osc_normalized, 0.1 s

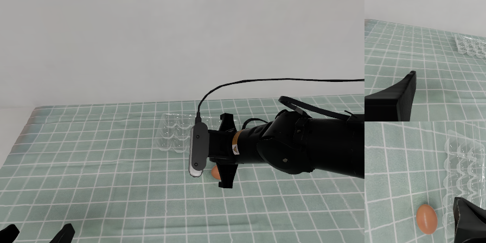R 345 -5 102, 47 36 -81, 88 -9 47, 0. L 167 284 148, 91 -12 -39, -5 -98 18, 100. Camera 86 44 489, 68 3 -74, 0 -100 -3

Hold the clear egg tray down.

[-0.010, -0.012, -0.013, -0.076, 0.048, 0.011, 0.20, 0.000, 0.000, 0.000, 0.000, 0.000, 0.000, -1.00]
